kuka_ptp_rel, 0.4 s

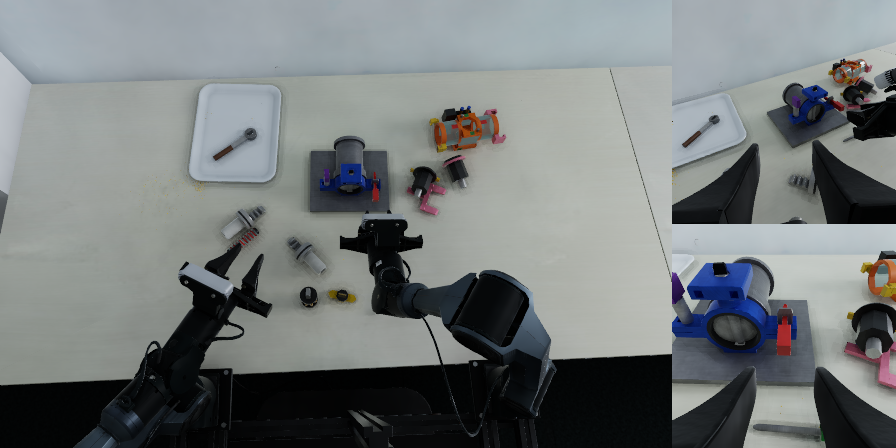R joints 60 113 -41 66 -54 -18, 337 -67 78, 90 -1 -43, -2 -100 -1, 39. L joints -37 37 -6 -31 -14 30, 221 178 211, 86 -45 -23, -46 -89 0, 42. Camera -5 42 993, 34 -2 -94, -3 -100 1

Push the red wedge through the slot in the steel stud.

R: PTP_REL {A1 0.04, A2 0.00, A3 -0.12, A4 0.10, A5 -0.01, A6 -0.10}
R: GRIP(39.2)
L: GRIP(42.5)
